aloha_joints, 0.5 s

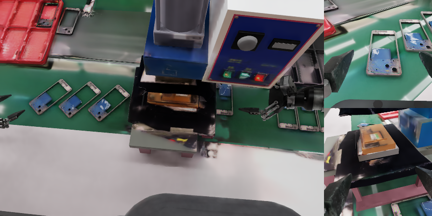R joints -26 20 -5 93 54 -9 -68, 466 -173 203, 14 92 -38, 99 -15 0, 87. L joints 33 0 38 -55 -93 -29 70, 420 607 93, 74 -57 -37, -61 -79 0, 88. Camera 91 43 878, 42 4 -91, 10 -100 0
[0.579, -0.006, 0.657, -0.959, -1.622, -0.513, 1.215, 1.00, -0.458, 0.340, -0.080, 1.616, 0.938, -0.162, -1.180, 0.99]

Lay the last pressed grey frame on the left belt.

done
